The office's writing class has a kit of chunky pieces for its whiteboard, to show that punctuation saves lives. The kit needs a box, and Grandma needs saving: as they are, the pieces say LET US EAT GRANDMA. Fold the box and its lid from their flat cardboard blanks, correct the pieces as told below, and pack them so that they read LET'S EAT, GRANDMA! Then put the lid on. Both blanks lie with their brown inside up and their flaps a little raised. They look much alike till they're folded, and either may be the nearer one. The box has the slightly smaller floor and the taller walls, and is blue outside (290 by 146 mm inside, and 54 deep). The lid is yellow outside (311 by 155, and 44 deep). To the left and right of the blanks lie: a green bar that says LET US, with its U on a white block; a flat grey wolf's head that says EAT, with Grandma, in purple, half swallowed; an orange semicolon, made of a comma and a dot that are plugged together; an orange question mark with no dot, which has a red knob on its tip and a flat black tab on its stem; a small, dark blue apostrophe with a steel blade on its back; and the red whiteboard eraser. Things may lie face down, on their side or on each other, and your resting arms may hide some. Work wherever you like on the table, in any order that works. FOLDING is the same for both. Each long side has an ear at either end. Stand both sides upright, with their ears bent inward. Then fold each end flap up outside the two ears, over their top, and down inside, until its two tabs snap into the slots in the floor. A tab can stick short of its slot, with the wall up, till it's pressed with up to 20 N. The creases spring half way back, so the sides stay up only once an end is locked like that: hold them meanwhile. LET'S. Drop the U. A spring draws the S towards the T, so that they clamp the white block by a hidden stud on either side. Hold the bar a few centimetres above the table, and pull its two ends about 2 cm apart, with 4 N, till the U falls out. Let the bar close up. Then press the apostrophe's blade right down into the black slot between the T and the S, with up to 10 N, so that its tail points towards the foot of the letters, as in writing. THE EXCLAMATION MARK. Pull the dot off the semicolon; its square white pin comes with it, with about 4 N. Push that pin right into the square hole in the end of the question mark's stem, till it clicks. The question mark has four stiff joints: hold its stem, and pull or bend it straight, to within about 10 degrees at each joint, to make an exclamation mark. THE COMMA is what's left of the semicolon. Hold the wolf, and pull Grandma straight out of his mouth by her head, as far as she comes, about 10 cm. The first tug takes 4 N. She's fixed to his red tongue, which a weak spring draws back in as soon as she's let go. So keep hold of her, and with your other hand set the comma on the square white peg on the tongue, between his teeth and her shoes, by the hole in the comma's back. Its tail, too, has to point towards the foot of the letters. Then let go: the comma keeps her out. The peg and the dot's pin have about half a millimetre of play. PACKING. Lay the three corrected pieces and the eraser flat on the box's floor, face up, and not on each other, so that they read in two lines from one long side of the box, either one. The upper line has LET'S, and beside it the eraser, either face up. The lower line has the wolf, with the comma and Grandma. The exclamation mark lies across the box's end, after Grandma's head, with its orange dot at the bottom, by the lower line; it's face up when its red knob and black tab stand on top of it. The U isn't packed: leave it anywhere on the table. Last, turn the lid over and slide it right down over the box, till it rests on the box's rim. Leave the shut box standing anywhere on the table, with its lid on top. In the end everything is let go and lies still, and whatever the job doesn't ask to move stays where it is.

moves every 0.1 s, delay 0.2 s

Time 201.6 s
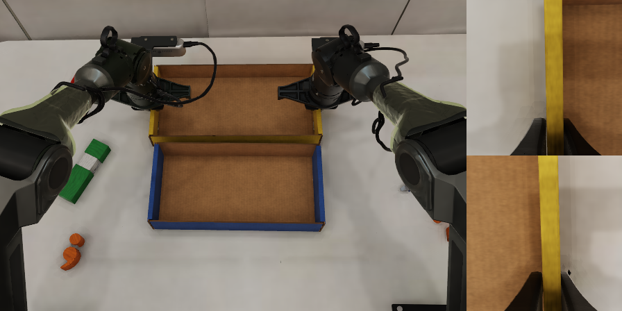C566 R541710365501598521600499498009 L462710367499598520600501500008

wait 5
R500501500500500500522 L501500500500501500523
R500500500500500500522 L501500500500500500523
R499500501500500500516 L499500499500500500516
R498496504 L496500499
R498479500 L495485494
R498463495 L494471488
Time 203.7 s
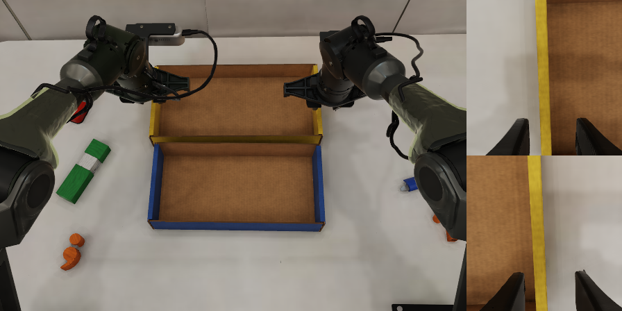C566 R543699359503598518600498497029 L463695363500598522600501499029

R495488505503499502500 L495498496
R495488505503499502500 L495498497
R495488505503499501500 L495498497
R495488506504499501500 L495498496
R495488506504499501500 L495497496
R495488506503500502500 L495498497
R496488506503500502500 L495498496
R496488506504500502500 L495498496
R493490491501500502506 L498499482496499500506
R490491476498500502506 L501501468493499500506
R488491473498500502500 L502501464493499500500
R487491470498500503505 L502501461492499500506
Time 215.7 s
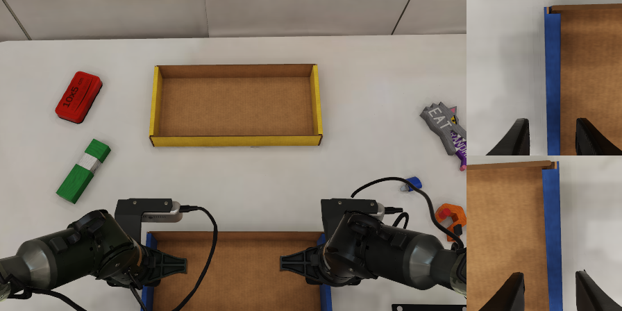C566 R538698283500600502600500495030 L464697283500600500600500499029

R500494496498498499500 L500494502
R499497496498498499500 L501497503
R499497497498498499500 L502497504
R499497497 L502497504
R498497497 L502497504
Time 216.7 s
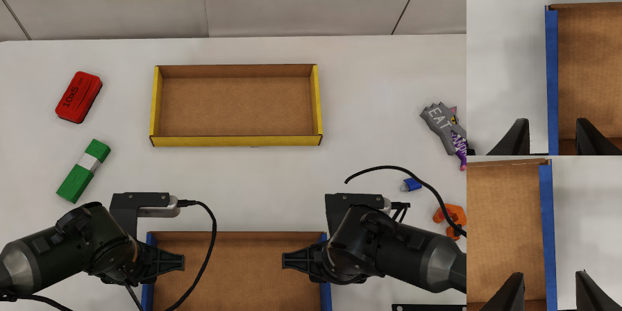C566 R538694282501600502600499496030 L464694283499600499600501498029

R498498497 L501498502
R498498497 L501498502
R498498498 L501498502
R499498498 L501498502
R499498498
R498498498
R498498497
R498498497
R508498509 L496499513501500499500
R518499521498500500500 L493497525503500499500
R525499529 L490496534504501498500
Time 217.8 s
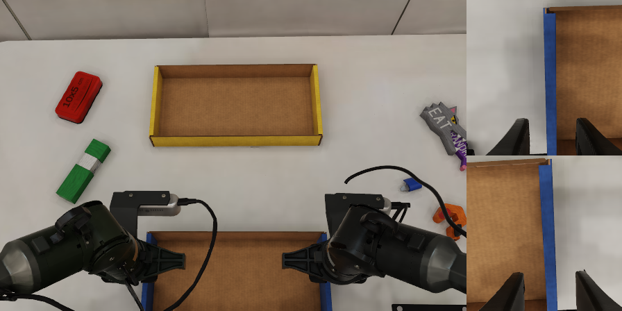C566 R539694282501600502600499496030 L464693284500600500600500500029

R517498521 L493498525503502499500
R519498520498498501500 L490499524502503499500
R524499522 L488499527503503499500
R530500526 L485498533504503499500
R520500518 L490500525503502499500
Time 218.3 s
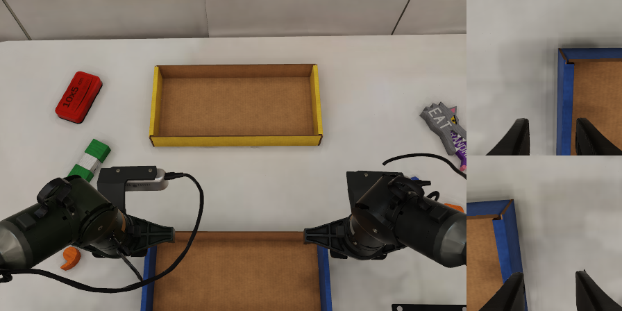C566 R549694292502600500600498493030 L459691295501600504600499501029

R522500516499498501500 L488500524503502500500
R527500516 L483500526504502500500
R534501519 L479498530504502500500
R524500514 L485499523503502500500
R525500512499499502500 L484499522504502501500
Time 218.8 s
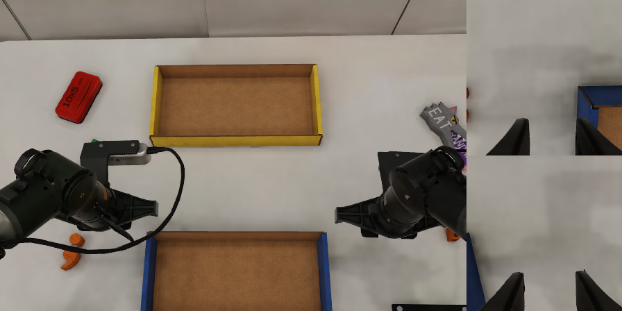C566 R563695300502600500600498493030 L451689306502600508600498501029

R530500511 L480500523504502501500
R537501512500499501500 L474499526504502501500
R526501509 L481500520503502501500
R527501506 L480500518503502501500
R532500504500499501500 L477499519504502502500
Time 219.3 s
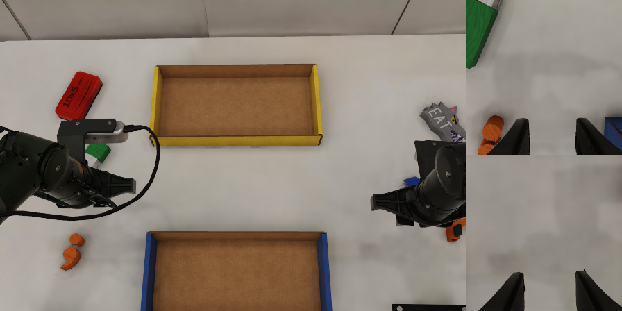C566 R576695303501600500600499491030 L443688314501599512600499501029

R537500503 L473499521504502502500
R528500504 L479499518504502502500
R523500502 L489501511502502501500
R520500501500498501500 L496502506
R519500500 L499503504
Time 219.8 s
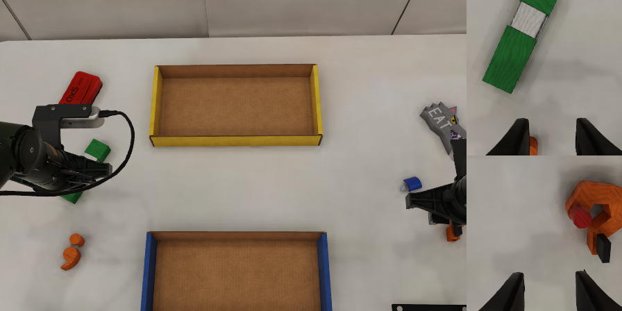C566 R588695302501600499600499491030 L435687319499599516600501501029

R516500501 L501503504
R513500501500499501500 L501503504
R510500502 L501502504
R508500502 L501502503
R508500502 L501502503
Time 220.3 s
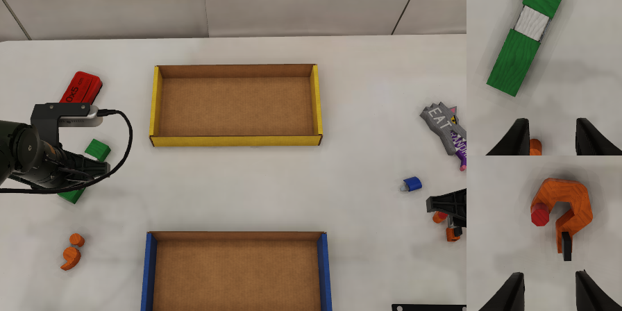C566 R595695301502600499600498490030 L435687319499599516600501500029

R508500503 L501503503
R508500503 L501503503
R505500504 L501503503
R502500504 L500503503
R500500504 L501503503
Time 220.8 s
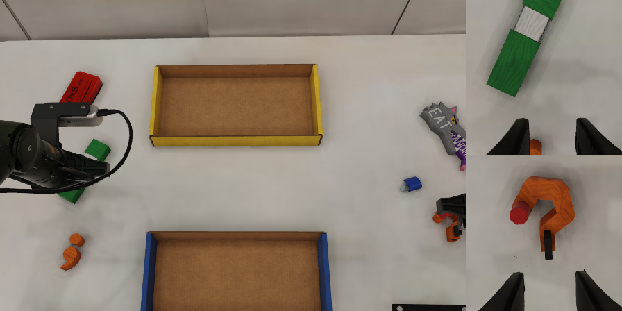C566 R598695300502600499600498490030 L435687319499599516600501500029

R500500504 L500502502
R500500504 L500502502
R499500504 L500502502
R499500504 L500502502
R499500504 L500502502
R499500504 L500501502
R499500504
R499500503
R500500502
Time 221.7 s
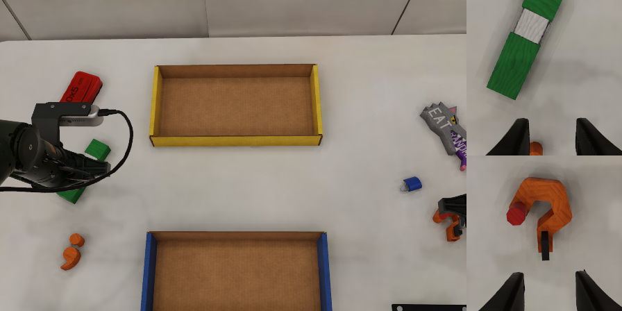C566 R598695301501600499600499491030 L435687320499599516600501499029

hold
hold
hold
hold
R500511499
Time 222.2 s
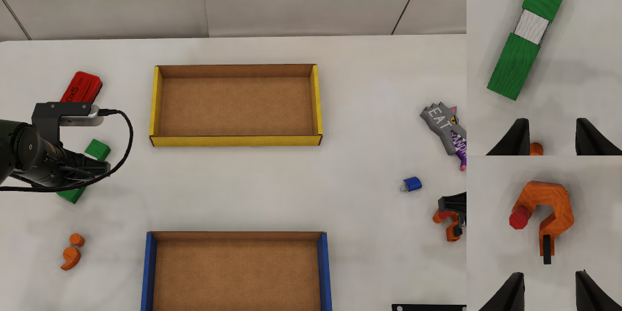C566 R598696301500600500600500491030 L435687320499599516600501499029

R499519499
R498522498
R498522495
R498520495
R498517495
R498515495
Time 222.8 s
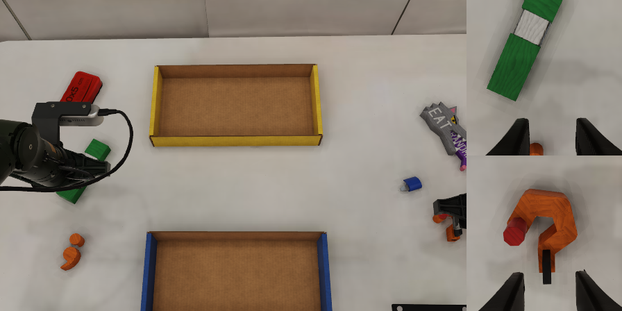C566 R598703302500600501600500492030 L435687320499599516600501499029

R498513495
R498512495
R498509495
R499509494
R499510494
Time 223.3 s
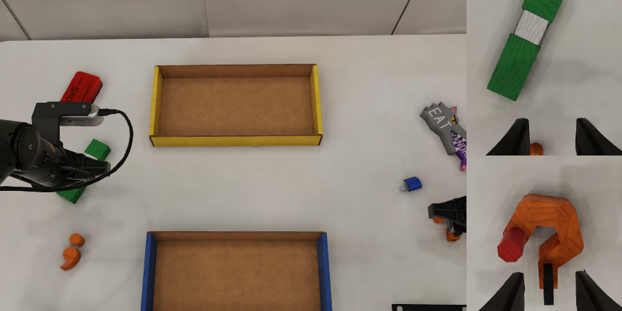C566 R598706302500600501600500492030 L435687320499599516600501499029

R498509494
R498506494
R499504494
R498503494
R498503494
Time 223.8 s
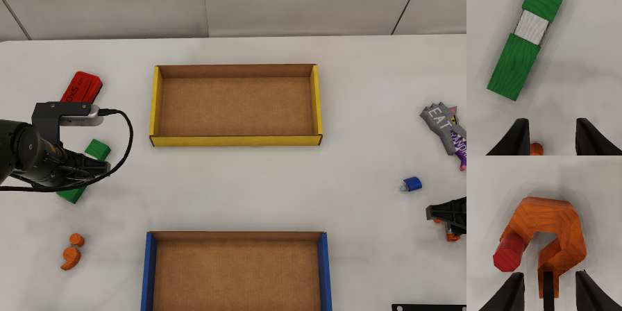C566 R598708302500600501600500492030 L435687320499599516600501499029

R498503494
R498503494
R498503494
R499502495
R500501497
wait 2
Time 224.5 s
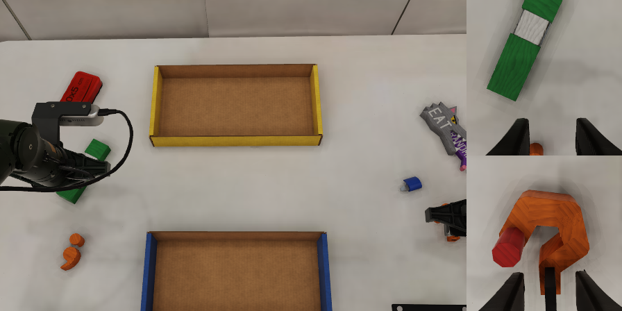C566 R598709301500600500600500491030 L435687320499599516600501499029

hold
R500500499500499499470
R500500499500499499470
R500500499500500499485
hold
R499499500500500500495
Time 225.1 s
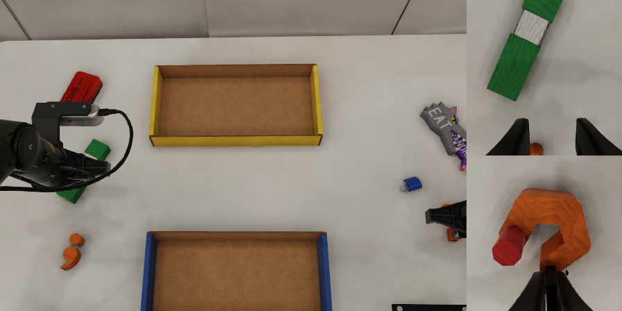C566 R598709301501600500600499491006 L435687320499599516600501499029

R499500500500499500495
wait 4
R497484503
R494469507
R485466522500489500495
R476470537501478500495
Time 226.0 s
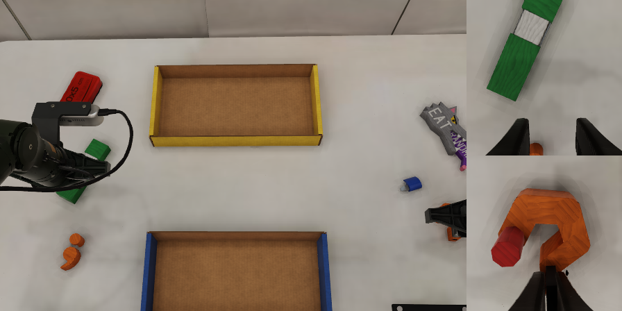C566 R597705302501600499600499494006 L435687320499599516600501499029

R463480546501471501495
R454488548500468501495
R446493544499469501495
R442494541499469501495
R438495534500470501495
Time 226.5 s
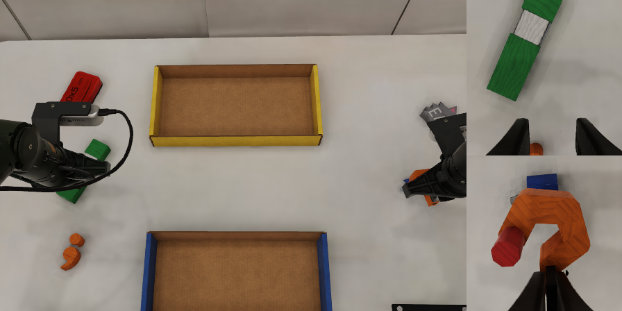C566 R580699320501600501594499534006 L435687320499599516600501499029

R436496529500471501495
R433496523500472501495
R431496518500472500495
R429497512500473500495
R429497507500473500495
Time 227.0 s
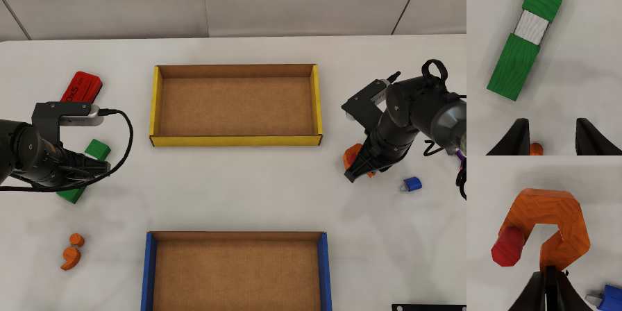C566 R556700330501600501574499567006 L435687320499599516600501499029

R430497501500474501495
R430498496500474501495
R430498490500475500495
R430498486500475500495
R432498480500476500495
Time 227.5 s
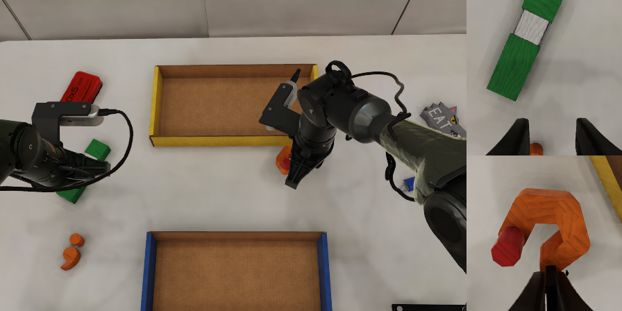C566 R524701329500600501541499591006 L435687320499599516600501499029

R434499477500476500495
R436499472500476500495
R438499468500476500495
R459498478500484501495
R480496490500492501495
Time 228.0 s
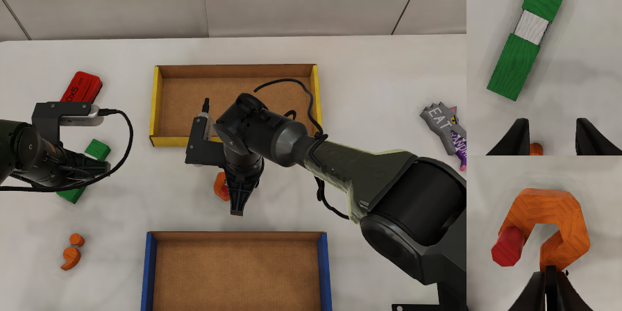C566 R500703319500600501510499599006 L435687320499599516600501499029

R495495499
R498494503
R498494503
R498494503
R499494502
R499494502
R499495502
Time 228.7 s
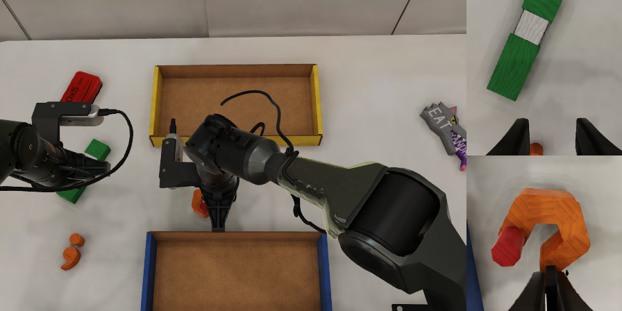C566 R495703316500600502502498600006 L435687320499599516600501499029

R499495502
R499495502
R500496502
R500496502
R500496502
R499496501
R499496501
R499497501
R499497501
R499497501
R499497501
R499497501
R500497501
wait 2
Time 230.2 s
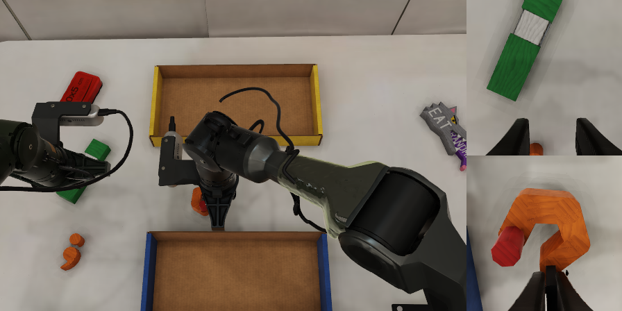C566 R495703316500600502502498600006 L435687320499599516600501499029

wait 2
R499504500
R499509500
R499512500
R500515500
R501516499
R502514499
R501514499
R501514499
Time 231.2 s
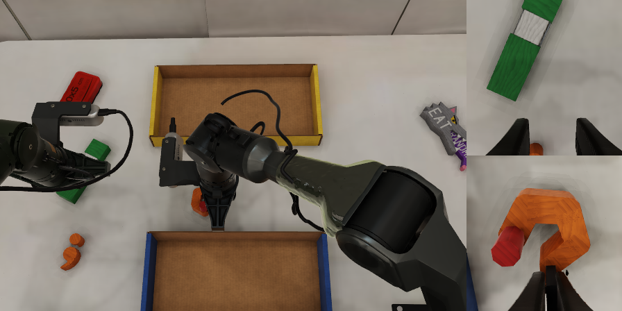C566 R495705316500600501503499600006 L435687320499599516600501499029

R501515498
R502512498
R502509499
R501507499
R501507499
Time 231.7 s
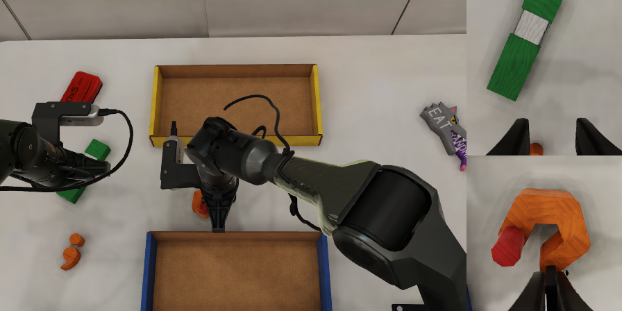C566 R495708316500600501502499600006 L435687320499599516600501499029

R501507499
R501506499
R501506499
R502505499
R502505499
R502505499
R501504499
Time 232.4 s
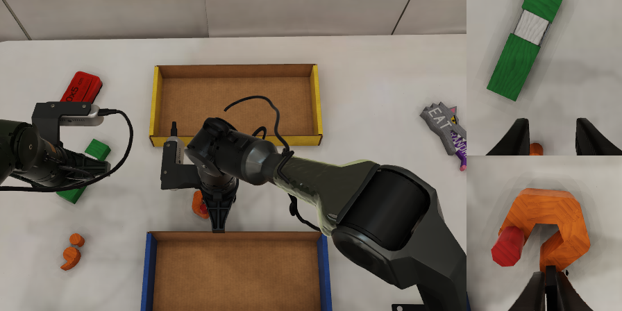C566 R495709316500600501503499600006 L435687320499599516600501499029

R501504499
R501504499
R501504499
R501504499
R501504499
R501503499
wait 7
R501501499500500499514
R501500499500500499514
R500500499499500500510
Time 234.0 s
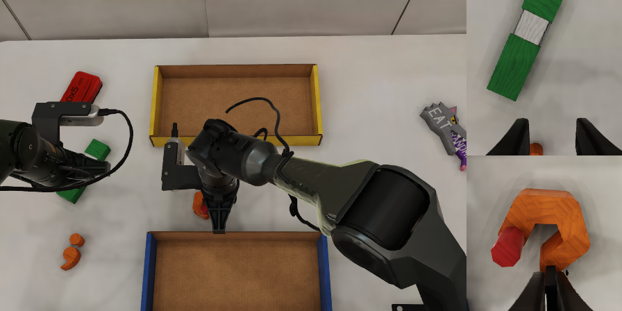C566 R495709316500600501503499600013 L435687320499599516600501499029

R500498501
R499497501
R499497501
R499475500
R500453500
R499456501
R498468502
